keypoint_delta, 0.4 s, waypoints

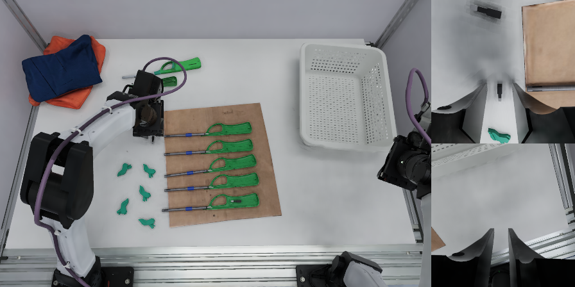R 407 685 221, 19 87 45, 92 -1 -39, 20. L -181 853 396, 0 94 34, 100 0 -2, 28. Camera 870, 1 92 39, 100 -1 0

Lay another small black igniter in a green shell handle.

R500500500504500498496500501 L500500500472502499528502497
